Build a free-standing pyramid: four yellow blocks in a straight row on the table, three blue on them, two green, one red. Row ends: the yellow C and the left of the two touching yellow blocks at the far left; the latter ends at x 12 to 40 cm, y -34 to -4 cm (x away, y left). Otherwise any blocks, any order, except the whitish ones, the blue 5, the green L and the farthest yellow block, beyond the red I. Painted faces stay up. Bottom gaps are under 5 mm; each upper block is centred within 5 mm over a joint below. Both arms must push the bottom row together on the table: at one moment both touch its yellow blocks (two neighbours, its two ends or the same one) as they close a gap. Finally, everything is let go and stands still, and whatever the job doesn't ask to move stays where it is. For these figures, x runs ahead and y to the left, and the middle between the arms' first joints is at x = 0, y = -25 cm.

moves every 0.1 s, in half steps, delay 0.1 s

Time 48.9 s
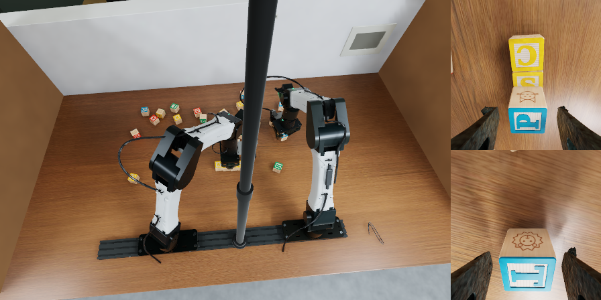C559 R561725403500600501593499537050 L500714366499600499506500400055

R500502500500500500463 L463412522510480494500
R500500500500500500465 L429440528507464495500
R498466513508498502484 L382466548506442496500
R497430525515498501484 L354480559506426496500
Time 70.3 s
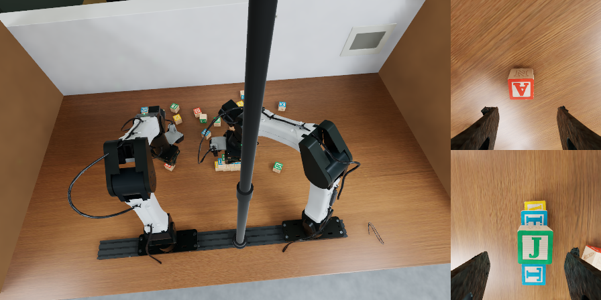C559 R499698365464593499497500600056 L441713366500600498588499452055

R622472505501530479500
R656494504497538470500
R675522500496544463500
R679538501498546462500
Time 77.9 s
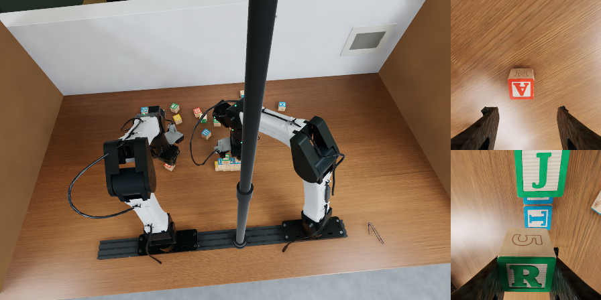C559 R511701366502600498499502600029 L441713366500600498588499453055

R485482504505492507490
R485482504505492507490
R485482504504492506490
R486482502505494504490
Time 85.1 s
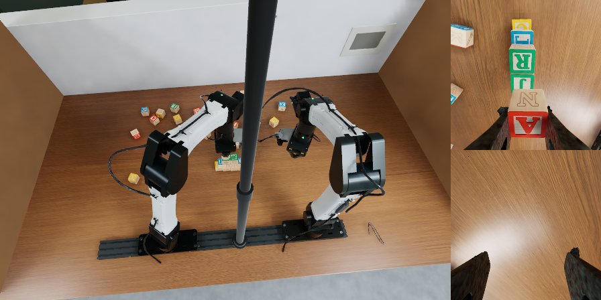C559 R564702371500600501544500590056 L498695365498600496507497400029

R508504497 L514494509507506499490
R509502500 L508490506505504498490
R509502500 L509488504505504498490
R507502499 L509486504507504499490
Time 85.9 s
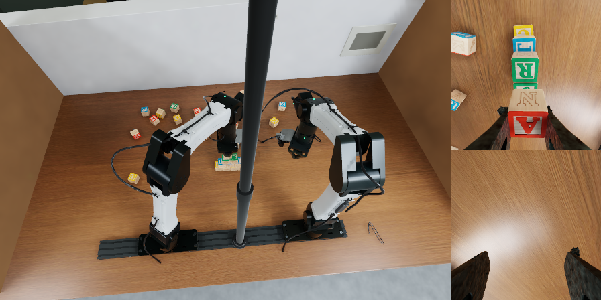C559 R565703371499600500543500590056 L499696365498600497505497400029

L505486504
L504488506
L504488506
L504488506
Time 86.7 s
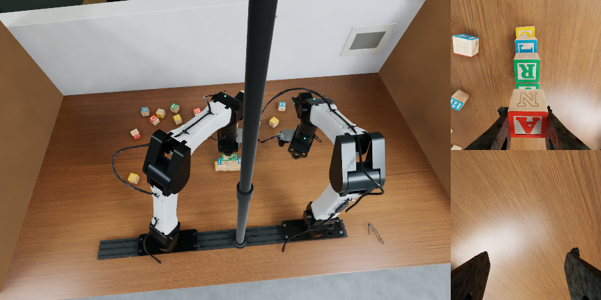C559 R565703371499600500543501590056 L499695366498600499505499400029

L500494500
L500494500
hold
hold
hold
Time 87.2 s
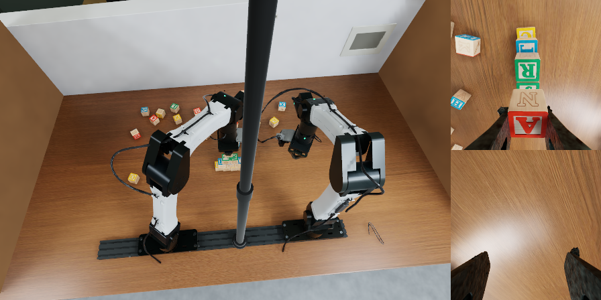C559 R565703371499600500543501590056 L499695366499600499505499400029

hold
L500502500
L502504501
L504514500
L504526500
L504536495
L500546487494500504490
L495546482490500506490
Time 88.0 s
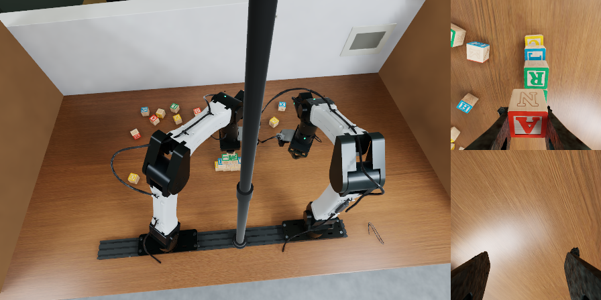C559 R565703371499600500543500590056 L502696368502600504504504400029

L493540481490498506490
L492534485490498506490
L490534484490498506490
L488534483490498506490
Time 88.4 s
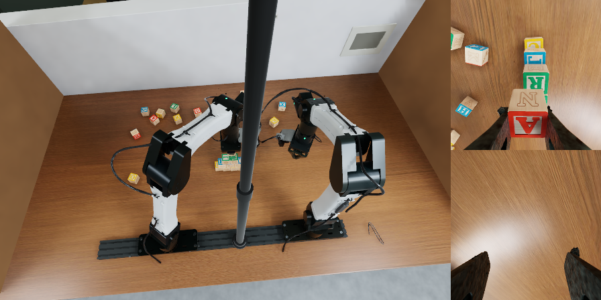C559 R565703371499600500543500590056 L502697368502600504503504400029

L488532483490498506490
L489532481490498506490
L493524488491498505490
L495518491494498504490
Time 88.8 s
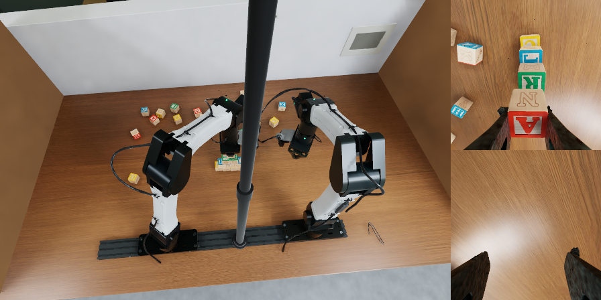C559 R565703371499600500543500590056 L501699367500600502504502400029

L498514495
L499512497
L499510497
L501504498
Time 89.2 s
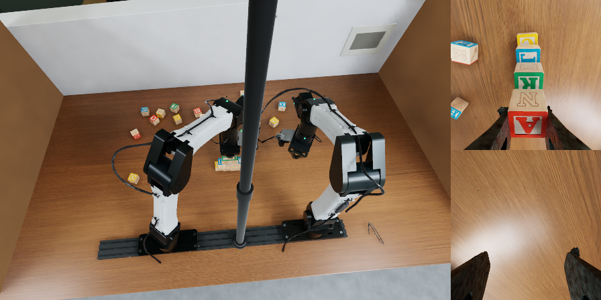C559 R565703371499600500543500590056 L501701366499600500504500400029

L501500498500500500514
hold
hold
L500500500500500500491
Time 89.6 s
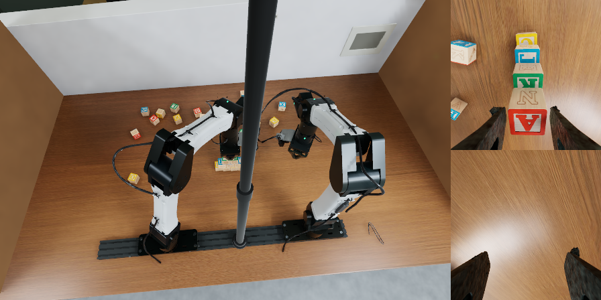C559 R565703371499600500543500590056 L501701366499600500505500400042

L500500500500500500491
L500500500500500500495
hold
hold
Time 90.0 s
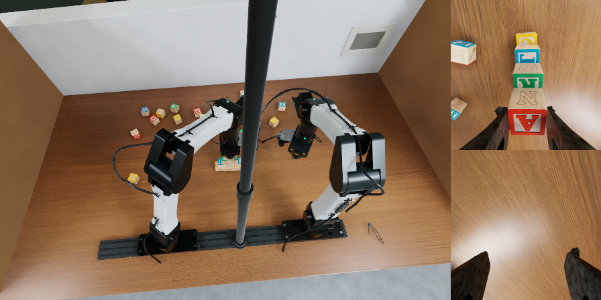C559 R565703371499600500543500590056 L501701366499600500505500400034

hold
L500500500500500500522
L500500500500500500522
L500500500500500500512
hold
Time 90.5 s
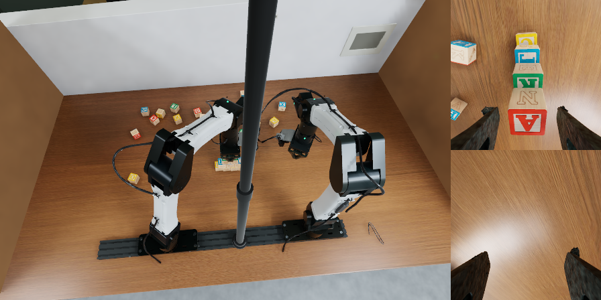C559 R565703371499600500543500590056 L501701366499600500505500400055

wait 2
L503480504503500499500
L505460507504500495500
L506440510504500495500
L509424513504500495500
L501406512507500495500
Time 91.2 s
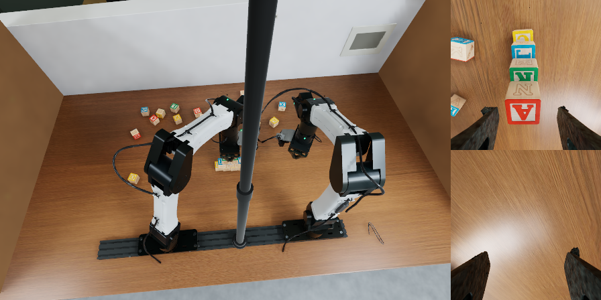C559 R565703371499600500543500590056 L500695365498600498505498400055

L493398510507500495500
L459416498504500495500
L429434490504500495500
L422452491507502495500
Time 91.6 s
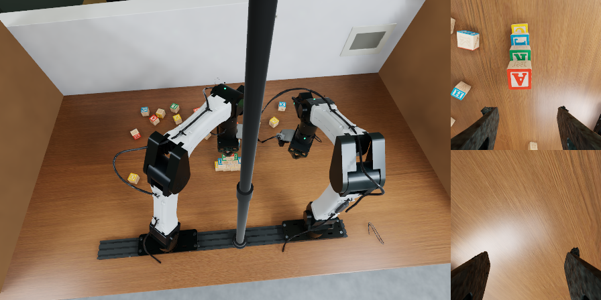C559 R565703371499600500543500590056 L496685364497600496506496400055

L429464490508504493500
L461476494507506495500
L479482497506506496500
L493484501506504496500
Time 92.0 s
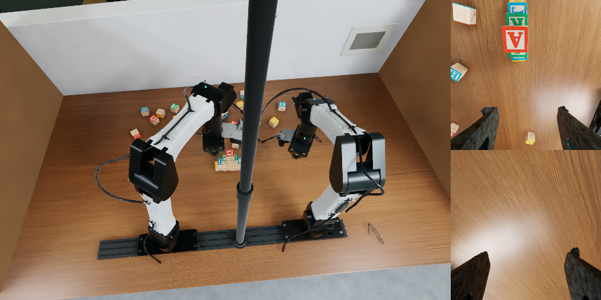C559 R565703371499600500543500590056 L487683362497600496506497400055

L493482501506504496500
L494480504506502496500
L494480504507502495500
L494482504506502496500
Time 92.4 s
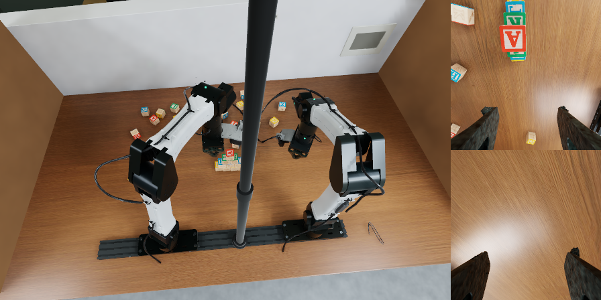C559 R565703371499600500543500590056 L487682362497600497504497400055

L496488503
L499496502
hold
hold
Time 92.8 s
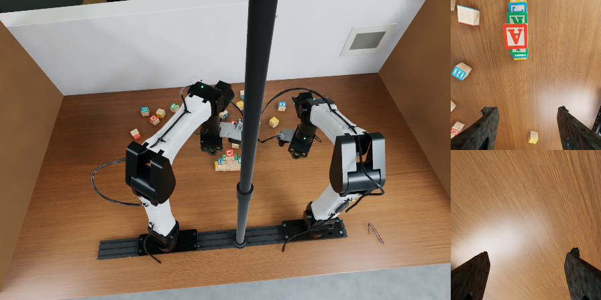C559 R565703371499600500543500590056 L486681362499600499504499400055

hold
hold
hold
hold
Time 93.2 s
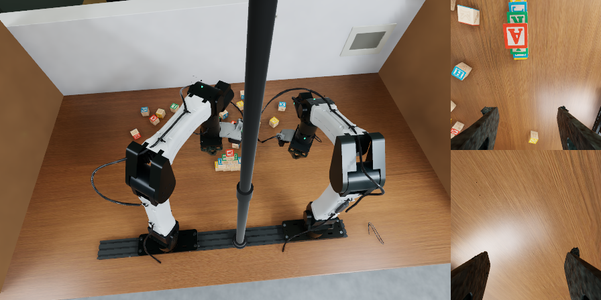C559 R565703371499600500543500590056 L486681362499600499504499400055

hold
hold
hold
hold
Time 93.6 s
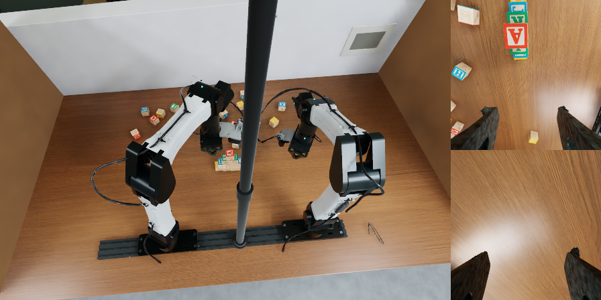C559 R565703371499600500543500590056 L486681362499600499504499400055

hold
hold
hold
hold
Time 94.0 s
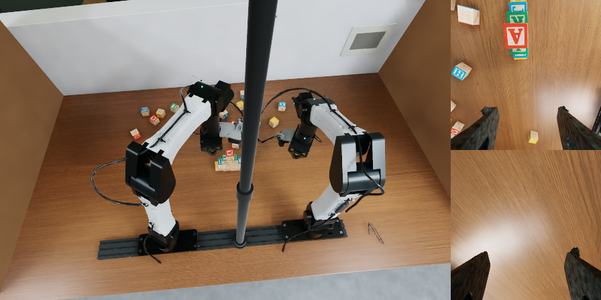C559 R565703371499600500543500590056 L486681362499600499504499400055

done
